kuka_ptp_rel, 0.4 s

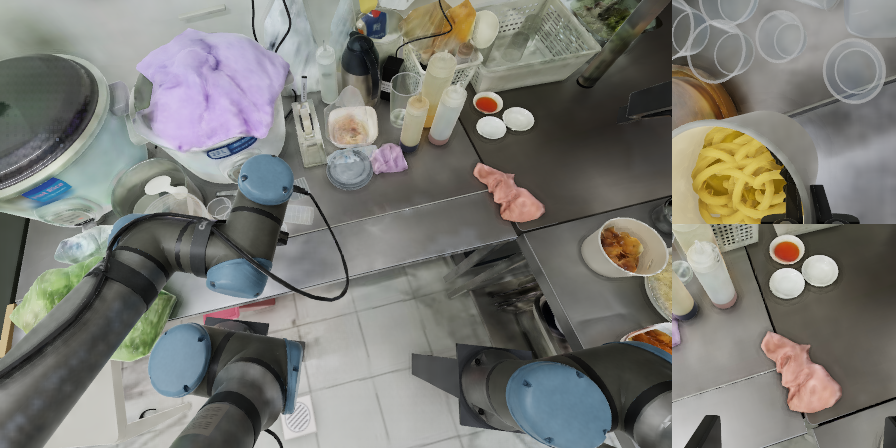R joints -73 -53 -111 -78 84 15, 368 -367 423, 48 1 -87, 1 -100 -1, 88. L joints -93 -63 -143 -66 111 -2, 250 253 121, 1 35 -94, -4 -94 -35, 8. Camera 51 2 753, 38 10 -92, 10 -99 -7

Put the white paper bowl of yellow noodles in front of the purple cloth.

L: PTP_REL {A1 -2.05, A2 -0.74, A3 2.86, A4 -2.93, A5 -0.12, A6 -2.19}
L: GRIP(7.8)
